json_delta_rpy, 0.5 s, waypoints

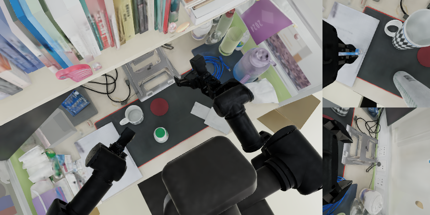R 446 -215 145, 78 16 -61, 16 -99 -5, 107. L 257 210 47, 2 -6 -100, -90 -43 1, 9. Camera 168 48 1154, 17 -9 -98, -48 -88 0

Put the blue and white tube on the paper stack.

{"left": {"position": {"x": -0.1, "y": 1.5, "z": -16.1}, "rotation": {"roll": 0.2, "pitch": 0.0, "yaw": 0.4}, "grip": 0.02}}
